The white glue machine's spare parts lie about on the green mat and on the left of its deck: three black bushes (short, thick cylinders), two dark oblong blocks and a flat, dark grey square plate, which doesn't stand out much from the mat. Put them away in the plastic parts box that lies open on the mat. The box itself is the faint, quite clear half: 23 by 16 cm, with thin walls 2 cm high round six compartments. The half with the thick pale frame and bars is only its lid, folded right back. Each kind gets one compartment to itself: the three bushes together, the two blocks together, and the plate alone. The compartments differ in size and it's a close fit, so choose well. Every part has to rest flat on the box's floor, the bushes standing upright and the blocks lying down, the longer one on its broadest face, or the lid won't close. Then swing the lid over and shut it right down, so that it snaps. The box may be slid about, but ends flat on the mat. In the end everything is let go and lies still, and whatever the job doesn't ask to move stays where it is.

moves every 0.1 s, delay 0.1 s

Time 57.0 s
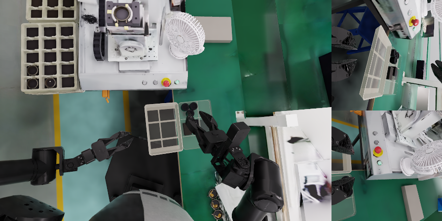C584 R538671263472564571595531509047e573658152 L478710238584535540543500410017e376620213

R500503497 L526518499
R498501499 L512509503
Re506497500 L504503501e502505494
Re508496499 L500502500e500502494
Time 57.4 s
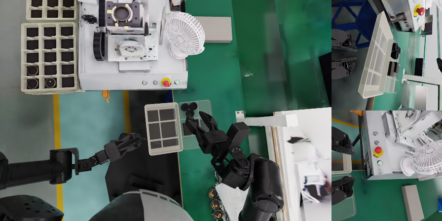C584 R538671262472565571595531510047e579656151 L487716237586532541543499410013e382631209

L500502499
L500502498
L500501498
hold
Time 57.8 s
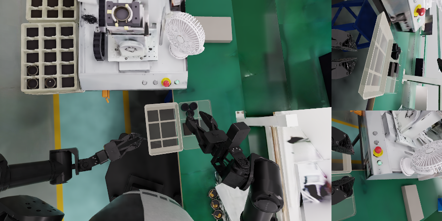C584 R538671262472565571595530510047e580655150 L487716237585532541543500410013e381631208

hold
hold
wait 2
L516504501
L532508501
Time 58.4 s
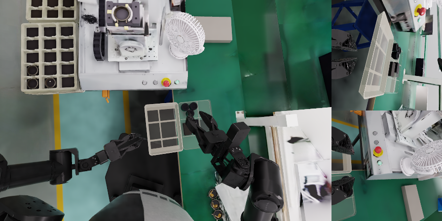C584 R538671262472565571595530510047e581655150 L487717237585533541543500410013e382631208

L534498503
L526491504
L516479504501499500500
L513468503500499501500
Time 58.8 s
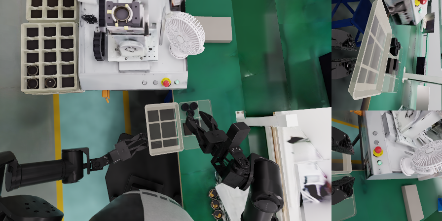C584 R538671262472565571595530510047e581655150 L498717237585534541543500410013e385635208

L514461503
L516459503500501501500e489482505
L521460503499501501500e492488504
L523462504499500501500
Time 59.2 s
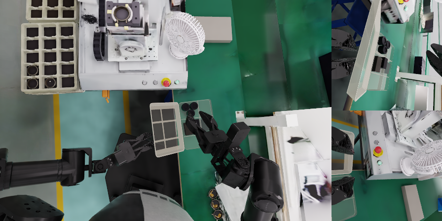C584 R538671262472565571595530510047e581655150 L504704238584537540543500410013e381629211

L527466504500500501500
L531469504500500501500
L534474504499500501500
L536476504
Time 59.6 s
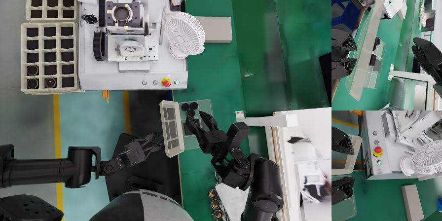C584 R538671262472565571595530510047e581655150 L514693239582541540544500410013e383630213

L535481505500500500500
L534486505500500501500
L529491504e522524496
L524493504e518520494
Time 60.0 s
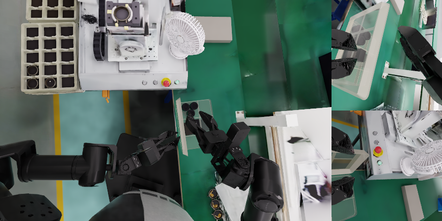C584 R538671262472565571595530510047e581655150 L527687240581543539543501410013e390639215

L515497502
L510499502
L505500502
L502500502
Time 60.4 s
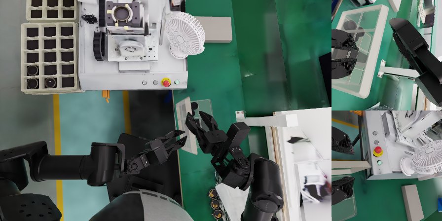C584 R538671262472565571595530510047e581655150 L533686241582542539543500410013e395644213

hold
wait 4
R496512500 L488498498500500500507
R492523499 L477495496500500500507
R489525495 L457492493500500500523
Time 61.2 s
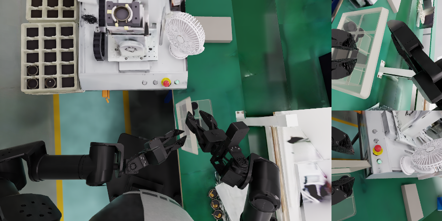C584 R538674263473564571595530509047e580655149 L531685241582542539543500410015e393640214

R492520496e502497488 L443489491500500500520
R504515498500500502500e509494487 L435491490499500501531
R514513498500500502500 L435491489499500502522e463425508
R523513499501501501500 L448494490500501502523e477439509
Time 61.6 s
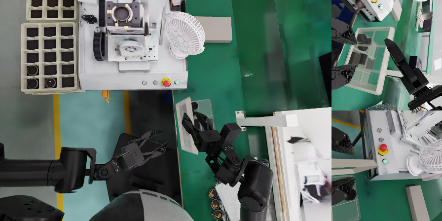C584 R537681262471563571594532510047e581654143 L509680238582541540544499410044e377620215

R526513501 L462497491500501501514
R527518501502501500508 L480499495500501501508
R527519503504502500508 L492503497
R525526499503502500515
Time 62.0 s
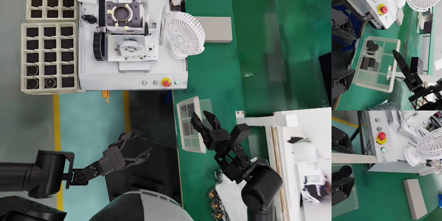C584 R547686264471560575594533510050e586650138 L496679236582542540544501410061e372604218

R523529500503502500511
R519533499502501500514
R516533499501501500509
R514533499501501500510
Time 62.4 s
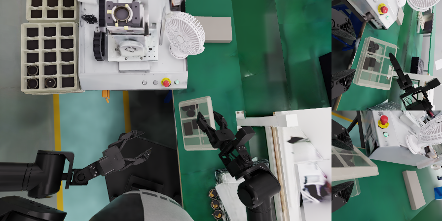C584 R557696266473555579594532510065e587648133 L496679236582542539543501410061e372603218

R511532499501500501506
R508528498500500500500
R507522499
R513507498499500495490
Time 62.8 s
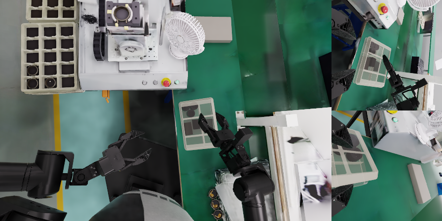C584 R562708266474555580594531510073e586648132 L496679235582542539543500410061e372603218

R521498495499500491490
R522494496500499489480
R518498497500499489484
R509504498501500491483
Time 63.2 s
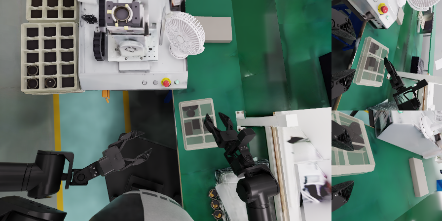C584 R570708265481558579598519510058e589646132 L496679235582542539543500410061e372603218

R502510498501500494490e494503498
R498514497499500498494
R499514497
R498508498
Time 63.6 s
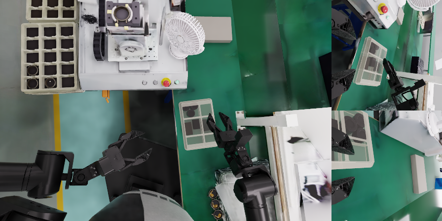C584 R572711264485559580599512510046e588646131 L496679235582542539543500410061e372603218

R499503500
R499495500
R499489500
R499489501
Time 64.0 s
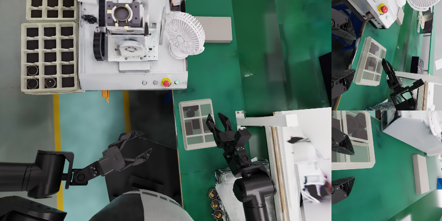C584 R572711264485559579599512510045e588646131 L496679235582542539543500410061e372603218

R500496500
hold
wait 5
R499489499
R499479498
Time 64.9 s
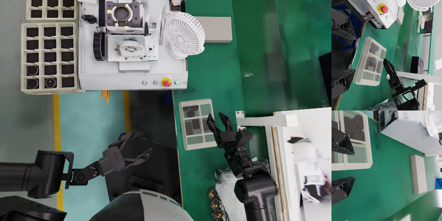C584 R571709264485559579599512510045e589646130 L496679235582542539543500410061e372603218

R495469490501500500510
R490466481501500500510
R487472479500499500516
R489478481500499500511
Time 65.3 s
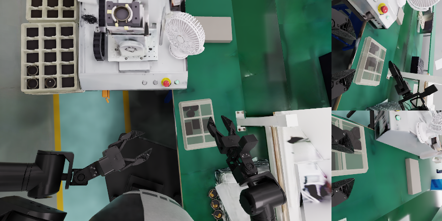C584 R569697259485559580599512510054e591642126 L496679235582542539543500410061e372603218

R495488489500500500507
R499497496
hold
hold
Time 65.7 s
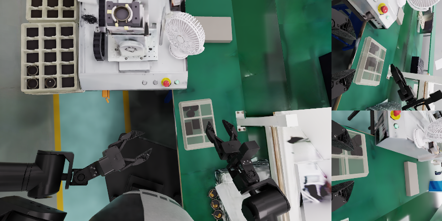C584 R567693255484559580599512510062e591639122 L496679235582542539543500410061e372603218

hold
hold
hold
hold
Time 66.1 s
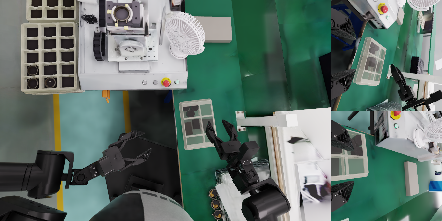C584 R567693255484559580599512510062e591639122 L496679235582542539543500410061e372603218

hold
hold
hold
hold
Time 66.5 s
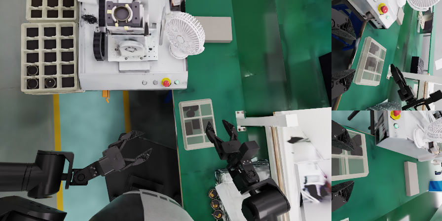C584 R567693255484559580599512510062e591639122 L496679235582542539543500410061e372603218

hold
hold
hold
